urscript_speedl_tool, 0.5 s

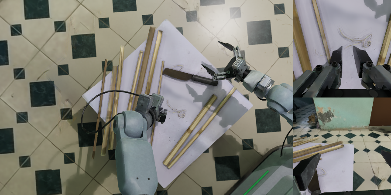R 231 1266 211, -77 28 58, 60 -1 80, 101. L 69 1348 5, 40 90 17, 89 -33 -33, 18. Camera 1407, 0 100 4, 100 0 0

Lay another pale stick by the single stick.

speedl(in_tool([0.000, 0.000, 0.000, 0.00, 0.00, 0.00]), a=5) # right
rq_move(0) # right
speedl(in_tool([-0.002, -0.137, -0.046, 0.41, 0.08, -0.05]), a=5) # left
rq_move(211) # left
